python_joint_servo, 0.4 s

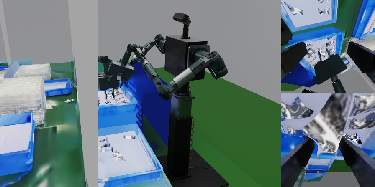R joints -40 87 62 -71 37 110 114, 529 -128 249, -3 20 -98, -99 -16 0, 49. L joints -143 -98 144 -94 -34 102 -149, 530 29 398, 31 -32 -90, 92 -13 36, 80. Camera 947 1675 949, -32 -88 -34, -94 34 0
right.servo_j([-0.706, 1.522, 1.081, -1.246, 0.641, 1.924, 1.985])
right.gripper.move(0.049)
left.servo_j([-2.500, -1.717, 2.514, -1.632, -0.598, 1.780, -2.608])
left.gripper.move(0.080)

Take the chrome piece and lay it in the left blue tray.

right.servo_j([-0.712, 1.625, 1.049, -1.494, 0.489, 1.845, 2.278])
right.gripper.move(0.008)
